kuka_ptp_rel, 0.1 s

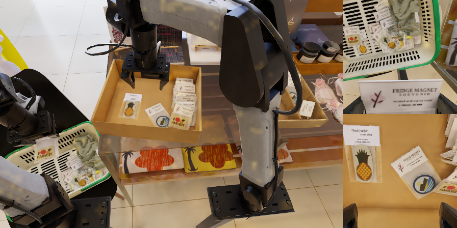R joints 39 117 105 -77 1 48, 309 18 132, 2 1 -100, -15 -99 -1, 76. L joints 27 91 41 -35 5 13, 231 333 7, 13 -3 -99, 24 -97 6, 61. Camera -94 8 572, 56 -9 -82, -10 -99 4

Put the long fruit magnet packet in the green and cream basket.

R: PTP_REL {A1 1.17, A2 2.71, A3 3.74, A4 -1.06, A5 0.13, A6 1.35}
R: GRIP(77.0)
L: PTP_REL {A1 1.57, A2 3.16, A3 -0.20, A4 3.16, A5 0.11, A6 1.00}
L: GRIP(56.5)
